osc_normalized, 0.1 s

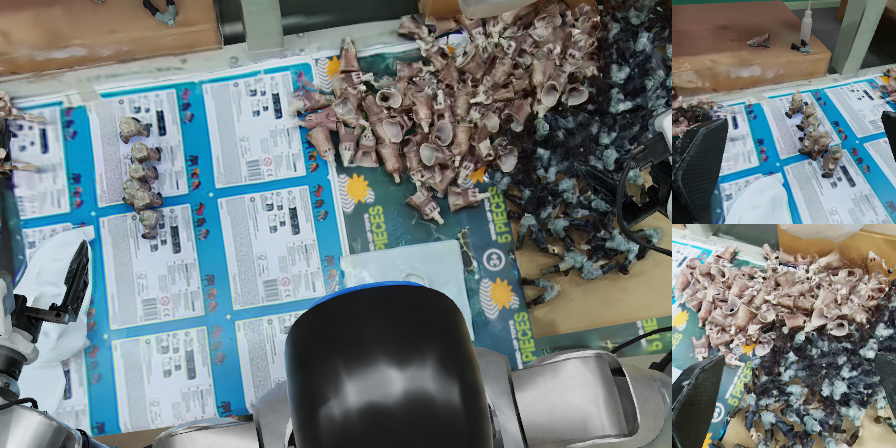R 229 -280 183, 73 33 -60, 36 -93 -8, 82. L 234 289 177, 90 -34 -26, -34 -94 6, 82. Camera 15 39 1004, 22 -4 -97, -18 -98 0

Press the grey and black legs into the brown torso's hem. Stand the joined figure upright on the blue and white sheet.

[-0.006, 0.017, -0.015, -0.030, 0.042, 0.075, -1.00, 0.012, -0.038, -0.007, 0.075, 0.002, -0.059, -0.89]
